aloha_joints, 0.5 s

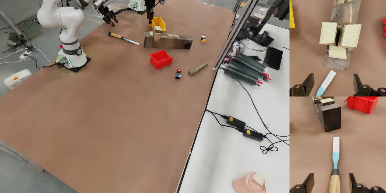R joints 132 7 -32 -143 -57 127 139, 65 -79 134, 71 8 -70, 11 -99 1, 62. L joints -26 29 -39 -96 22 116 -110, 355 -26 228, 3 3 -100, 62 -78 0, 68. Camera 848 -1162 870, -23 56 -80, 89 45 6
[-0.458, 0.502, -0.674, -1.677, 0.389, 2.021, -1.918, 0.78, 2.311, 0.120, -0.551, -2.495, -0.988, 2.214, 2.434, 0.71]

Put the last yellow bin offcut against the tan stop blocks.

done
